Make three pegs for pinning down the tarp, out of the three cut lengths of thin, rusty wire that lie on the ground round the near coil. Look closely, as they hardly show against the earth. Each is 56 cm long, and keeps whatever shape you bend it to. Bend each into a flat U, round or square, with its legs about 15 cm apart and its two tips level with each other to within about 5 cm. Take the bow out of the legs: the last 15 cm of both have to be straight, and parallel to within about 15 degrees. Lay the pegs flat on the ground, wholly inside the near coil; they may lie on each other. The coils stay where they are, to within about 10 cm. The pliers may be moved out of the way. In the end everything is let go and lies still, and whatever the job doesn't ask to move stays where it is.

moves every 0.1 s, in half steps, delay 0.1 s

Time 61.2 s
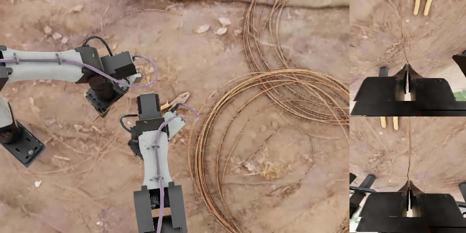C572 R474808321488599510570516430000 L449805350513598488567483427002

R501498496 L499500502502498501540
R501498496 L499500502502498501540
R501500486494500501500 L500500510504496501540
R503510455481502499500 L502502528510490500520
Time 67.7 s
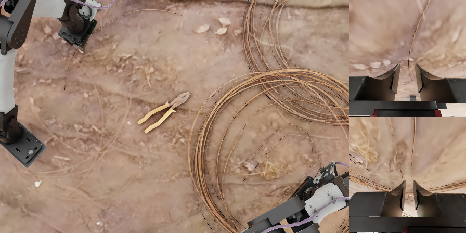C572 R586831287486598511570518431019 L419839420508599513586499450040

R467318501501494498500 L504516505
R427344502498488503500 L503510502
R399368503496484505500 L502508501
R366396511495478506500 L502506501
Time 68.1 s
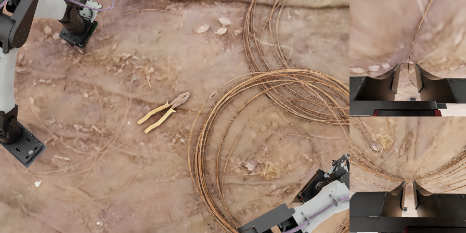C572 R585810287490599513572516433019 L419840421509599514586499450040

R346414512494474508500 L502508501
R357432510495476506500 L502506501
R379442506498482503500 L502506501
R411456500498488503500 L502506501
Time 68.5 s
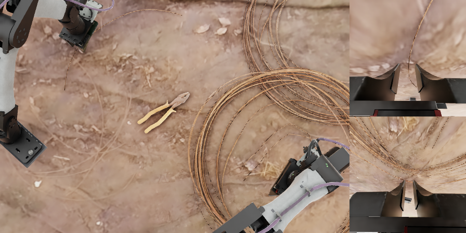C572 R563798292486599510582517445019 L419840421509599514586499450040

R434466496496494502500 L502508501
R456476493 L502508501
R465482490 L502506501
R472482487 L502506501
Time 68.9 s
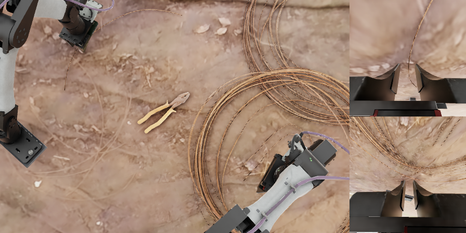C572 R558796293486598510583517448019 L419840421509599514586499450040

R475480487 L502508501
R475480487 L502506501
R480482490 L502506501
R486488495 L502508501
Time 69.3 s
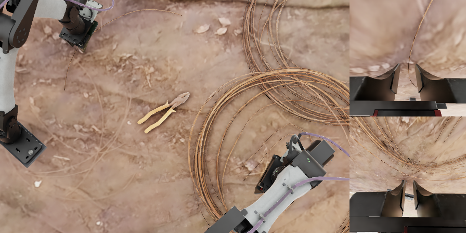C572 R556795292485598509583517447019 L419840421509599514586499450040

R494498495 L502508501
R498504496 L502508501
R501504496 L502506501
R504502498 L502508501
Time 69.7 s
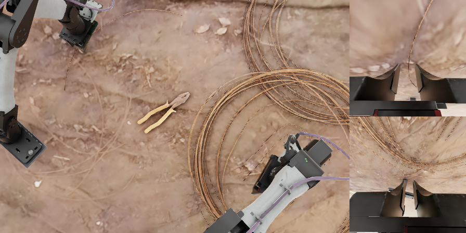C572 R555793291485598509583518447019 L419840421509599514586499450040

R504502498 L502506501
R504502498 L502506501
R503502500 L502506501
L500506503
L500506503
L502508501
L502508501
L502506501501502498460
L502506501501502498460
L501506498500504500480
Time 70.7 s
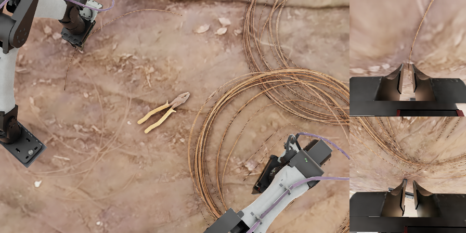C572 R555793291485598509583517447019 L419840421509599514586499449011

L500506497
L500506497
L498504499
L498504499
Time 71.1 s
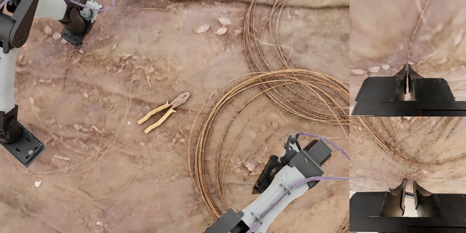C572 R555793291485598509583517447019 L419840421509599514586499448001

L498504499
L500504497
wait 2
L498504499
L498504499
hold
R502502501500500500540 L498498499
R502502501500500500540 L498492499
R502502501500500500534 L503474492
R502502501500500500511 L508456486
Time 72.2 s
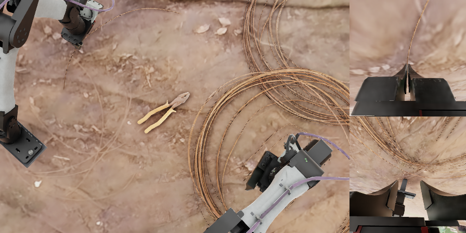C572 R555793291485598509583517447061 L419840421509599514585499448001

R496500502500498500506 L518426471
R490500503 L532396459
R474500506500496500500 L547362445
R458500507500492500500 L556346440
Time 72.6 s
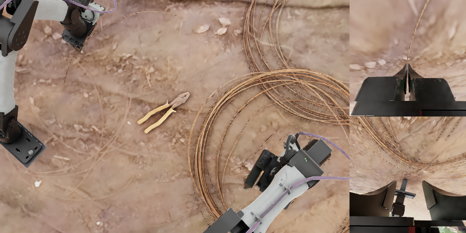C572 R554794292484598508583518447069 L423833417509599513584499446001

R439496510503490500500 L553354427501500498499
R431484514505488496500 L545372417496506502499
R427476516507488493500 L537396415495518504499
R424476519507488493500 L536408420496532505499
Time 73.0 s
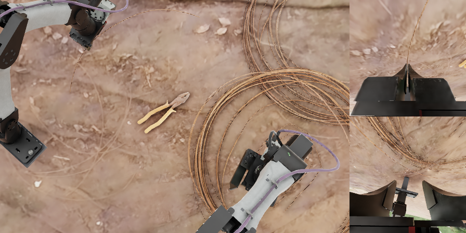C572 R544795292482598504586518453069 L433818409512598515581499441001

R421482517506488495500 L539422429499548504499
R419486516506490495500 L540430438502564501499
R419486516507490497500 L544436443503576500499
R421484517507490497500 L546436450504582498499
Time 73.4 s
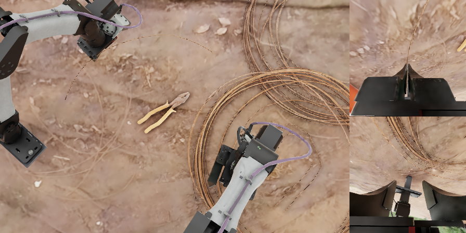C572 R528794294482598503591517463069 L440814396511599509560501420001

R423484518507490497500 L551434450504584495499
R418486517507490497500 L556432450503586492499
R417486516507492497500 L558432448501588491499
R417486516508492499500 L557432445499588492499
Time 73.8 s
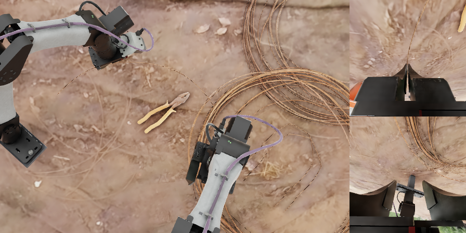C572 R517793297483599501594517471069 L447812389512599505527502404001

R419488516508494499500 L554432446499588492499
R422492515507494500500 L553436444497586493499
R433504513507496500500 L542442449496576495499
R445514512507496500500 L535446451496566495499
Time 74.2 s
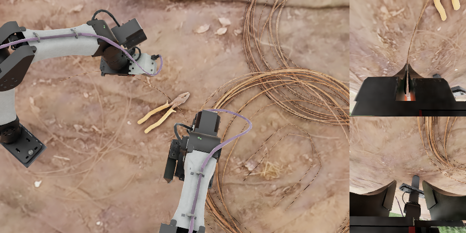C572 R502793299484599500597516480069 L457808381514599499480502402001

R463530510507500500500 L523454462495550496499
R473542513507502500500 L515458469495538496499
R486548512507504500500 L508462479494524498499
R492550514507504500500 L505462484495514496499
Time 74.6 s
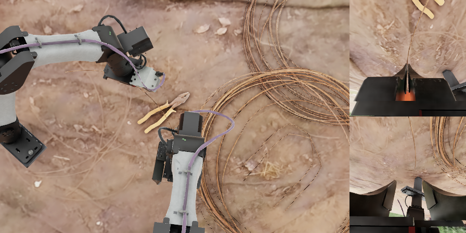C572 R497798299484599500597516482069 L459807377514599497462502408001

R498542513504502501500 L505464484495508496499
R498534513 L503466482494506498499
R497520510 L503466482494504498499
R497514508 L503466482494504498499
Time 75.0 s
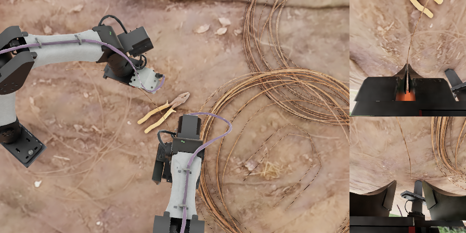C572 R497803299484599502597516481069 L459806377514599496459502409001

R496510505 L503470485495502496499
R496508502 L498476489
R496508499 L497480493
R496508499 L501482498
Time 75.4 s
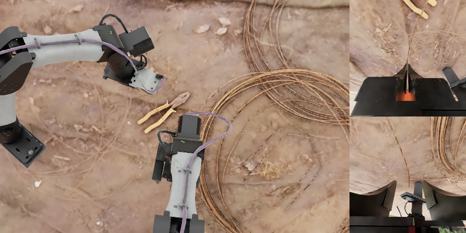C572 R497804300484599503597516482069 L459804375513599493457499410001

R496506499 L503488502
R497504500 L503494502
hold
hold
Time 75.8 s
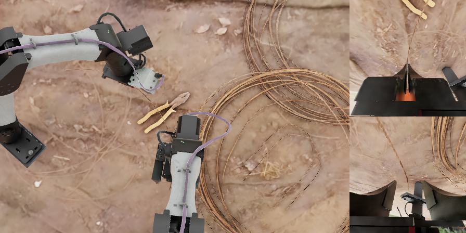C572 R497805300484599503597516481069 L460802375515599493457500410001

hold
R498500499502500501460
R498500499502500501460
R498500499502500501460
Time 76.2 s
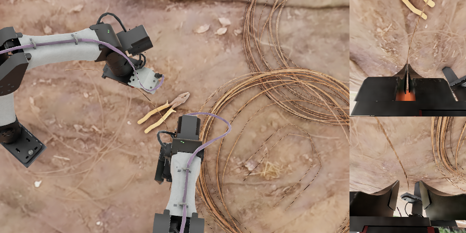C572 R497805300484599502597516481042 L460802375515599493457500410001

R499496502502500501469
R498496503502500501477
R499496502
R500496503
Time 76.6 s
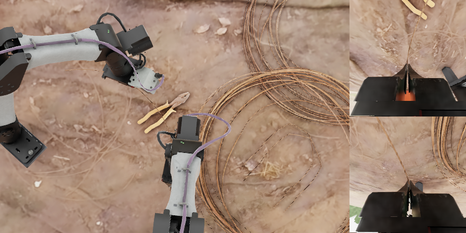C572 R497805300484599502597516481000 L460802375515599493458500409001

R499496502
R499496502
R499496502 L503500502500498500499
R497496500 L505500504500494500499
R492496501502496501500 L508500503502484501499
R487496501500492500500 L513502502500476500499
R484496501500490500500 L518502503500466500500
R481496499500486500500 L523506502501458498500
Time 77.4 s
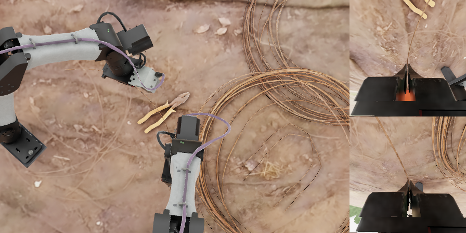C572 R496805300484599503597517481000 L459801375514599494460500408001

R480496500500484500500 L529510501501454498499
R477496501500480500500 L535514503501452496499
R476496502502480501500 L539516504501452496500
R475496504500478503500 L543520502500452493499
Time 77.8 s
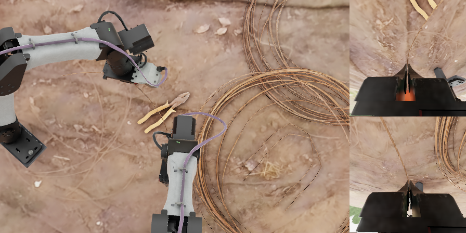C572 R495805300484599502597516483000 L459800375512599497475500403001

R479496505500480503500 L543520502500458493499
R482496504500480503500 L540522502500464493499
R485496504500482503500 L538522503500474493499
R485498504500482503500 L536524501500480493499
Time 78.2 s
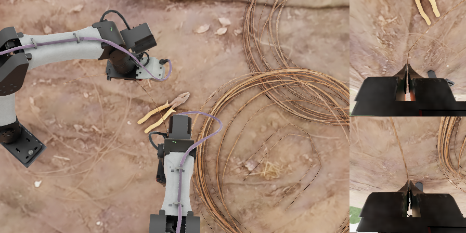C572 R493805300484599502598516486000 L460799375512599499490500401001

R488498503500482503500 L533524502500484493500
R488498503500484503500 L535524503500486493499
R489498505500486503500 L535524503500488493499
R493498507500490503500 L532522503502492494499
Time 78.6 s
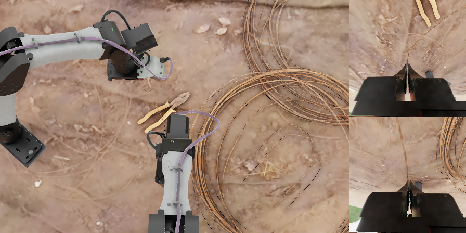C572 R492805300484599500598515490000 L461800375512599499493500400001

R496498509503494502500 L528516503502494494499
R496496512506498502500 L522506504503496492499
R497496515508500503500 L518500506503498492499
R495496514508500503500 L511500505
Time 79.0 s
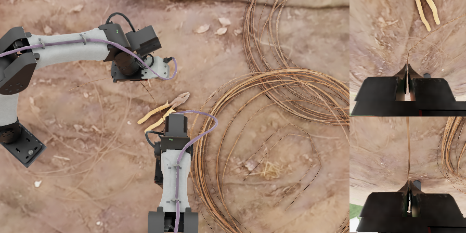C572 R492805299484599497599515493000 L463802375513599500497500400001

R496496512506502502500 L508500503
R496498509
R495498506
R495498506
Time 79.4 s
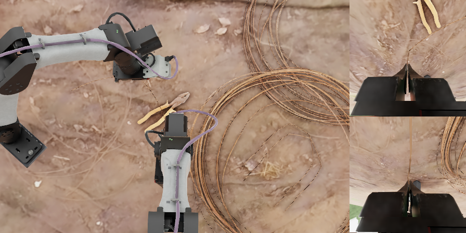C572 R492805299484599498599515493000 L465802376515599501498502400001

R495498506 L497500498
R496498505 L495500496
R496498505 L495500496
R496498505 L495500496
R496498505 L495500496
R496498505 L495500496
